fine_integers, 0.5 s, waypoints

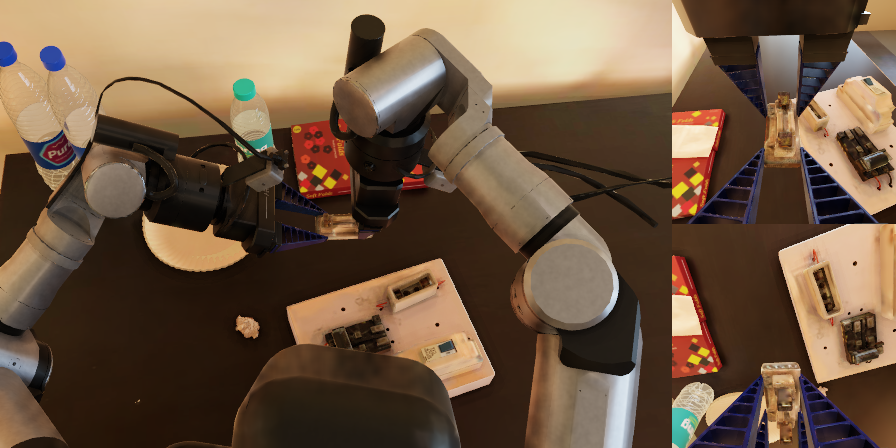R 439 -3 153, -1 3 -100, -98 -18 0, 36. L 429 52 149, 15 -89 -43, -99 -17 0, 36. Camera -41 -34 994, 49 7 -87, 14 -99 0
43900,-301,15251,-23943,20024,374,3600,42937,5235,14899,16817,-14169,10586,3634

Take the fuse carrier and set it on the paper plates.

43913,-321,15272,-23913,20013,395,5492,42926,5127,14906,16817,-14169,10586,0
